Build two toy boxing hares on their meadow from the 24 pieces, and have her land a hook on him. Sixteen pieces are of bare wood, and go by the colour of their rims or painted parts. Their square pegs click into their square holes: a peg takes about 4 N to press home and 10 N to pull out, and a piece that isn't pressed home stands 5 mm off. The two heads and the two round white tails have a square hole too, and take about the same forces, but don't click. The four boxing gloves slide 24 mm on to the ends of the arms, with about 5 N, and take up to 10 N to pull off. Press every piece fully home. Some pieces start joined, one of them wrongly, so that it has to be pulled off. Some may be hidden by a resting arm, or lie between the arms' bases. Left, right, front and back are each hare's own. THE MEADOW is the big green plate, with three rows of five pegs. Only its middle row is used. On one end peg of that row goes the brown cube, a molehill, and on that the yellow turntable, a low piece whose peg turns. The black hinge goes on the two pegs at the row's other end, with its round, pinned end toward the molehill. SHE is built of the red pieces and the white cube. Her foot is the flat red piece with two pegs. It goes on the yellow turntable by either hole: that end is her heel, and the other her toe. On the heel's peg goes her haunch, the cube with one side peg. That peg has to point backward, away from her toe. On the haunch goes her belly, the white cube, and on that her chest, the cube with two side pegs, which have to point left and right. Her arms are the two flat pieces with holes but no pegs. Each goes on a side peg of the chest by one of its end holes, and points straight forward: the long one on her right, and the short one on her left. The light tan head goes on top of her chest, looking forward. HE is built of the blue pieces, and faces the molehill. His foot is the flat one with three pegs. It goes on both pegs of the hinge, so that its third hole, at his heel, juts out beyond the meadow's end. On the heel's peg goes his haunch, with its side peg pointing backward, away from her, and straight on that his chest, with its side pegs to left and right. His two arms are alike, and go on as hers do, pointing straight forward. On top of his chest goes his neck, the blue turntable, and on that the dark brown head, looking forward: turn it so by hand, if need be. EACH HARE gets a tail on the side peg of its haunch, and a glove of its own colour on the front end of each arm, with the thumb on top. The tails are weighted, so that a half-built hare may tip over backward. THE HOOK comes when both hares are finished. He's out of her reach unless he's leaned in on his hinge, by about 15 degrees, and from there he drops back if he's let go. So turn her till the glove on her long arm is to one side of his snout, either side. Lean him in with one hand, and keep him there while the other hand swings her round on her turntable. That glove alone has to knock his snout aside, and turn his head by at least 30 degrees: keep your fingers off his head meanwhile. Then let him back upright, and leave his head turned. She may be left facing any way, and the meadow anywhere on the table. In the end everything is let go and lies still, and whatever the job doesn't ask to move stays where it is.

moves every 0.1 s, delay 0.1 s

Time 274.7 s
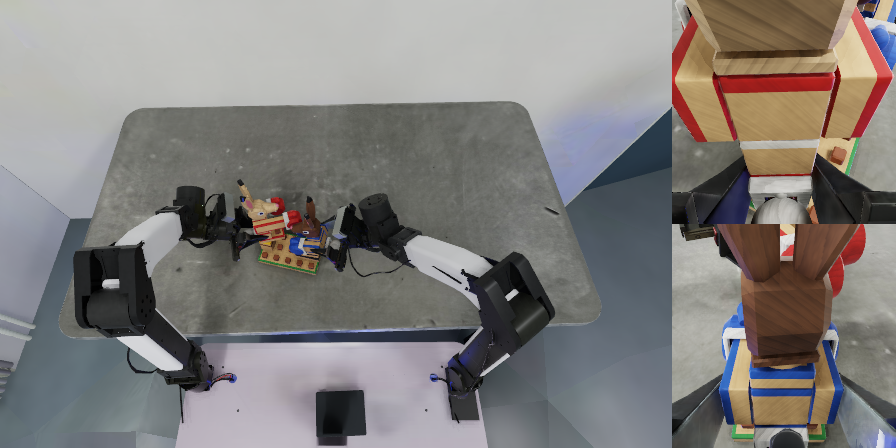C561 R490698349415550517521501598063 L460706358584552517521499402031

L501500495501519499490
L500500495501515499490
L500500495501511499490
L500500496500506499490
L500500496
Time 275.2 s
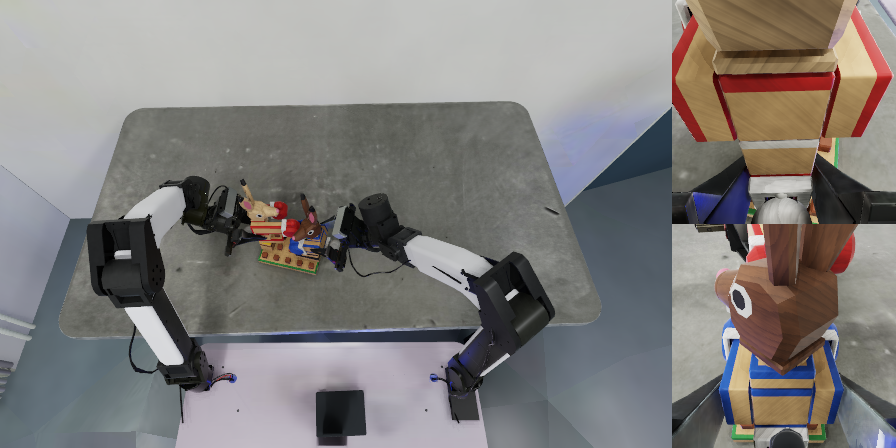C561 R489698349415550518521501598063 L460706357585552498498501400031

L500500497
L501500498
L501500498
L500500498
L500500498
L500500498
